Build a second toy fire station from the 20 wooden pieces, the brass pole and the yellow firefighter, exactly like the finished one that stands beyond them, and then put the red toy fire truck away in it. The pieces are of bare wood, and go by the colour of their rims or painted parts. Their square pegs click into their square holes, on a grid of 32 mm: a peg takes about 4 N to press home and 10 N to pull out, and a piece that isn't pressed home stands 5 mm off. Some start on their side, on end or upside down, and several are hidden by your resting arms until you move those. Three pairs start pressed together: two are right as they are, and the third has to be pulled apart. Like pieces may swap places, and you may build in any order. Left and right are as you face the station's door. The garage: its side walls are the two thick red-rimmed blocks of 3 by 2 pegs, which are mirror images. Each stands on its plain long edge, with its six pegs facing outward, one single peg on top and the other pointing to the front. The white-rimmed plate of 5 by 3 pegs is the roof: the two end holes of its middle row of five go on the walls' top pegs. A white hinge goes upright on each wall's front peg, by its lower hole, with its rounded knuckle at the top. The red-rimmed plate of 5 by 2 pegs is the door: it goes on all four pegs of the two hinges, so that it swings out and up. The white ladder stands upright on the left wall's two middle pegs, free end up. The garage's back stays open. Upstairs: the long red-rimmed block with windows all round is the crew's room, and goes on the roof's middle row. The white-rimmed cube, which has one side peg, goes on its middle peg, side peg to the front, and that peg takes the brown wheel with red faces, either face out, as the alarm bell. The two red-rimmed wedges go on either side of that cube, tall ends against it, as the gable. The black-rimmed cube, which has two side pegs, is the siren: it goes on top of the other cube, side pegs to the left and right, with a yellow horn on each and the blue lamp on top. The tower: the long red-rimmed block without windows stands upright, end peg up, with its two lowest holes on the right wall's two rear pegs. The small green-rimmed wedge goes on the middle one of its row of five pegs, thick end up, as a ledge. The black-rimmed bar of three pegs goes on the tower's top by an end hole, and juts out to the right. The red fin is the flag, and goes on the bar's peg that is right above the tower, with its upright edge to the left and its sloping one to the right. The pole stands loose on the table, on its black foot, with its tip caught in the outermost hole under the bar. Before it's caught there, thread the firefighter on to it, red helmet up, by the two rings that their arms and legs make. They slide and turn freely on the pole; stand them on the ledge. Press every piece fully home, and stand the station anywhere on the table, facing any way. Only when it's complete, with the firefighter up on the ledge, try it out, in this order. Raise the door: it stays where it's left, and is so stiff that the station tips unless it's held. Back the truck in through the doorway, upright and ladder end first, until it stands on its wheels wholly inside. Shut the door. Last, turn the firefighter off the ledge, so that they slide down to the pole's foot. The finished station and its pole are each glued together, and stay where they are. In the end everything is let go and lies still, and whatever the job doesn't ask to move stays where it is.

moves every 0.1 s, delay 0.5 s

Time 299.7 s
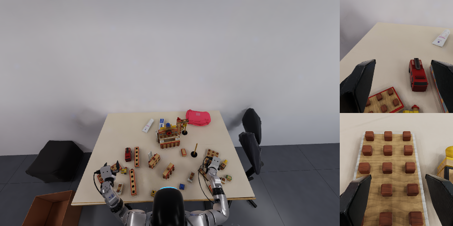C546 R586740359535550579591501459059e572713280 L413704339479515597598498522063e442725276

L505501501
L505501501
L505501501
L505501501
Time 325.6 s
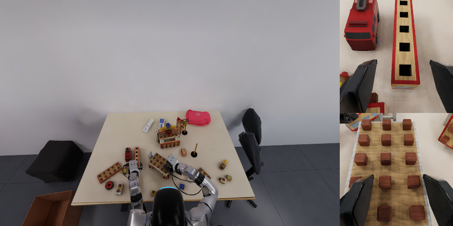C546 R497727349430554546556501583054e560705301 L442739353483550585598499520059e461732280

R496489503504500504500
R495488503504500504500
R495488503504499503500
R496488504503500503500
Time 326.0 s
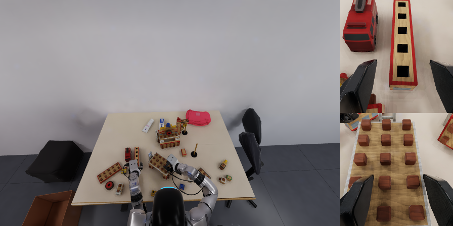C546 R497727349430555546556501583054e560705301 L443739353484549586598498520059e461732281

R496488504503500503500
R496489504503500503500
R495488504503499504500
R495488504504499504500 L498503506
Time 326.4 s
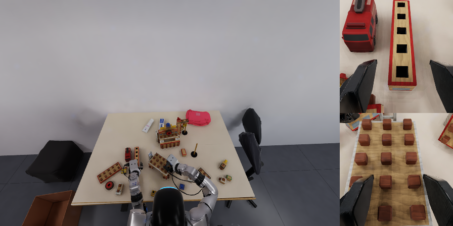C546 R497727349430554546556501583054e560705301 L443739353484549586598498519059e462732281

R495488504504500504500 L497507513
R495487504504500503500 L496510516499500500500
R495488503504500503500 L494511515
R495488503503499503500 L494509512
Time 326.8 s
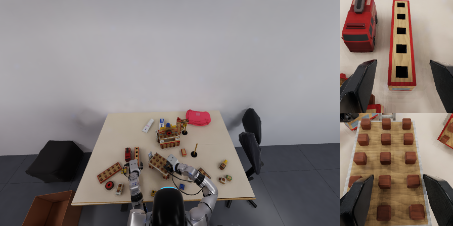C546 R497728349431555546556501583054e560705301 L443739353484549586598498519059e462732281

R495488503504499504500 L495508510
R495489503503499504500 L495505508
R496489503504500504500 L496503506499500500500
R496489504504500503500 L496502503
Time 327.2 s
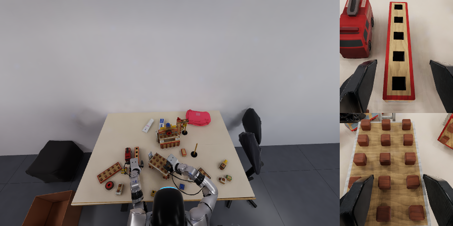C546 R497727349430555546556501583054e560705301 L443740357485549586598498519059e462731283

R496488504504500503500 L497501501
R496488504504500503500 L498500500500500500460
R496488504504500503500 L498499500500500500460
R496488504504500503500 L498499500500500500460
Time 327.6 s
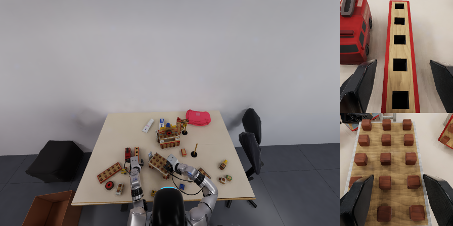C546 R497727349430555546556501583054e560705301 L442743361485550586598498519059e461730285

R496488504503500503500 L499499500500500500469
R496488504503500503500 L498499500500500500469
R496488504503500503500 L498499500500500500469
R495488504504499504500 L499496500
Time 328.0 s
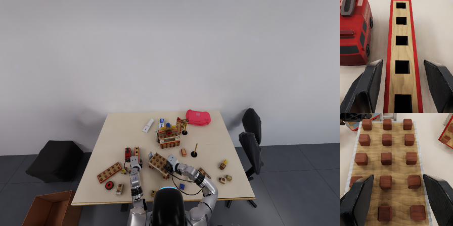C546 R496727349430554546556501583054e560705301 L442743362484550585598499519039e461730286

R495488504504499504500 L499493500
R495488504504500504500 L498489500
R496489504504500503500 L498484501
R496489504504500503500 L499480501
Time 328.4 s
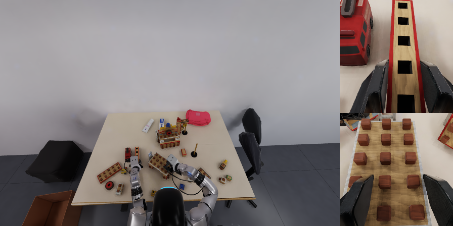C546 R497728349430555546556501583054e560705301 L442743362484550585598499519032e461730286

R496489503503500503500 L499479500
R496489503503500503500 L499485500
R496489503503500503500 L499492500
R495488503504499504500 L499497500
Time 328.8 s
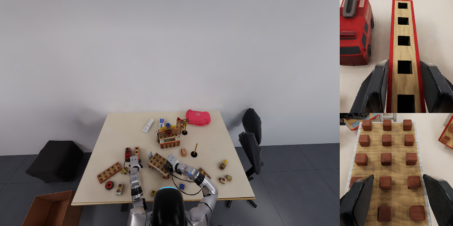C546 R496727349430554546556501583054e560705301 L441742362484551584598499519032e461729286

R495488503504499504500 L499497501
R495488503504500504500 L499496501
R496488504504500503500 L498496501
R496488504503500503500 L499497501
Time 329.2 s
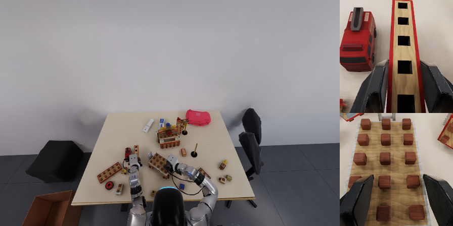C546 R497728349430555546556501583054e560705301 L441737362484551585598499519032e460728289

R496488504503500503500 L499497501
R496488504503500503500 L499496501
R495488504504500504500 L499496501
R495488504504500504500 L499497501
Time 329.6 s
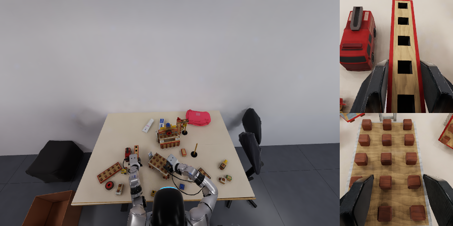C546 R496727349430554546556501583054e560705301 L441737362484551584598499519032e460728289

R495488504504499504500 L499497501
R495488503503499504500 L499497501
R495488503503500504500 L499496501
R496488504504500503500 L499497501
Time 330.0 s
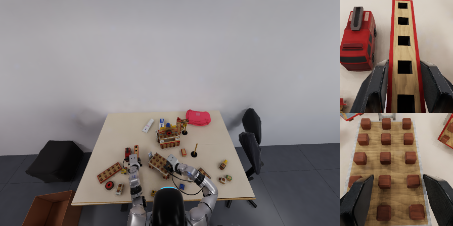C546 R497728349431555546556501583054e560705301 L441737361484551584598499519032e459728289

R496488504504500503500 L499497501
R495488503503500503500 L500497501
R495488503503500503500 L500497501
R495488503503499504500 L499497501
R494487503504499504500 L499497501
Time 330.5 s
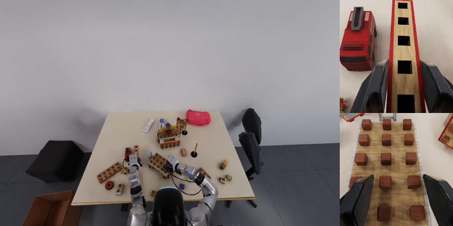C546 R496727349430555546556501583054e560705301 L441737361484551584598499519032e459728289

R495487504504499504500 L500497501
R496488504504500504500 L500497501
R495488504504500504500 L500497501
R496488504504500504500 L500497501
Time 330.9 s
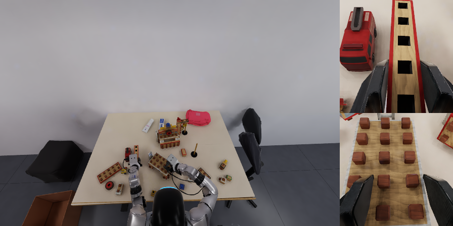C546 R497728349431555547556501583054e560705301 L441736362484551585598499519032e459728289

R496488504504500504500 L499497501
R496488504504500503500 L499498501
R496488504504500503500
R496488504504500503500
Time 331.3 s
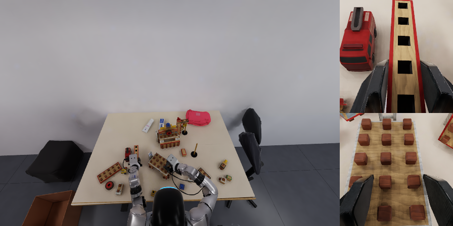C546 R497728349430555546556501583054e560705301 L441736362484551585598499519032e459728289

R497473494502500509500 L496480497502501500490
R498459484501501515500 L493460493503503500490
R500450476499501522500 L499444493506508499490
R501448474499502525500 L510443494507513497490
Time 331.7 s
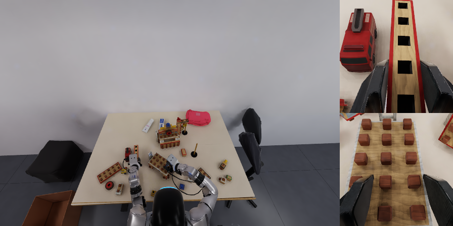C546 R497728349430555546556502583054e560705301 L441736362484551585598499519032e459728289

R503455478499502524500 L519453496507516497490
R503460482500502523500 L524462497507516497490
R503467488501502520500 L524472498505514496490
R506470489501502520500 L527471498506514496490
R507472489500503521500 L533472497506517494490
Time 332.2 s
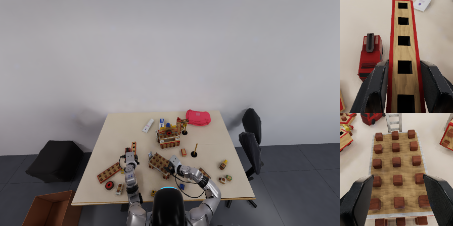C546 R498721344426548546557509582054e564705298 L439723361486546588599500516032e454724292

R507475491501502518500 L528479497505514495490
R507475492501502519495 L525481496505513495490
R510478491501503520495 L529482494506515494490
R509481493501503517500 L524484495505513495490
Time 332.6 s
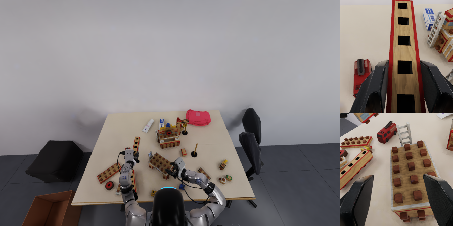C546 R501711336418532547556528578054e570708289 L445707360504535594600499496032e446718295

R509480493501503518500 L528484492505514494490
R510480493500503520500 L532484490505515493490
R509484494500503518500e495514481 L527487491504513494490e498499500
R510484494501503518500e493514480 L527489488503514493490e498500499
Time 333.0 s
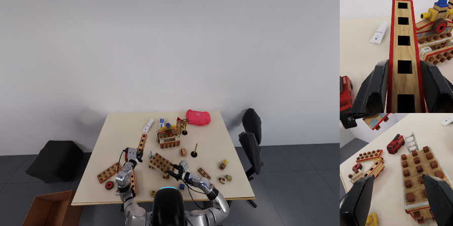C546 R504708332414518548551542575052e572711282 L456698359522528593597495478032e444715296

R512485493501503519500 L531488486503516491490
R512489495501503515500 L528492487501513492490
R513487496501504516500 L526491485501513491490
R514489494500504518500 L528491482501514490490e501504498
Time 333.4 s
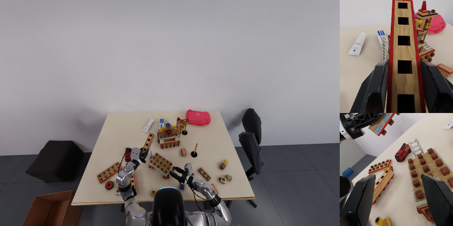C546 R507706329414505551545554571050e573714273 L466693357539520590592492461032e445714298

R512491495500503515500 L523494485500512492490e495503494
R512491495500503517500 L525494481499514490490
R514492495499504520500 L528495478497516487490
R512494497499504516500 L520497483497512490490
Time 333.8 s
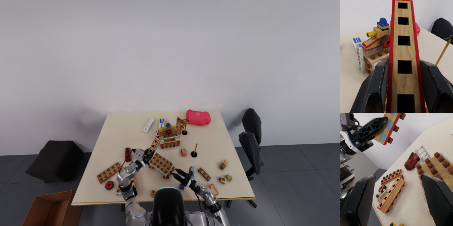C546 R511704326416490553536564568050e571719266 L476689353555513583583487446032e446715298

R512494498500504516500 L518497482496511489490e495505491
R514496498499504519500e484510486 L519498480494512487490e493507488
R517501500497505523500e479513485 L524499475491515484490
R516504501496504523500 L525498475490515482490
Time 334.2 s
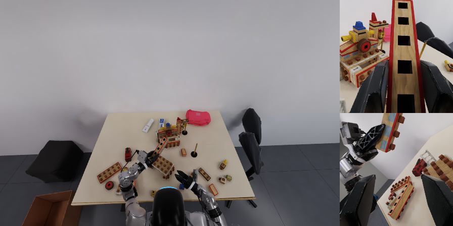C546 R514704324420478556525572565050e568721259 L486687347568507573573480434032e447716297

R514509506496503522500 L520503479487512483490
R512513509496503523500 L517506482485510483490e505514485
R509517517496504523500 L514511487483508484490e504514482
R506519522496505522500 L513514491482507484490
